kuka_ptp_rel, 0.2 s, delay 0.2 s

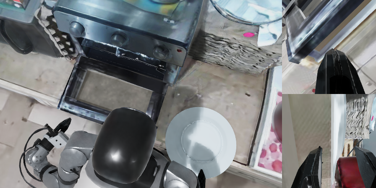R joints 46 -40 23 15 -65 -5 -82, 48 -237 9, 98 19 -2, 2 1 100, 43. L joints 29 14 51 34 -17 -79 -71, 72 284 -3, 93 -25 -27, -36 -71 -61, 0. Camera -3 -33 950, 27 9 -96, 32 -95 0

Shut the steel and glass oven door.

R: PTP_REL {A1 0.60, A2 0.91, A3 -0.82, A4 0.71, A5 -0.83, A6 -0.66, A7 -0.55}
R: GRIP(43.6)
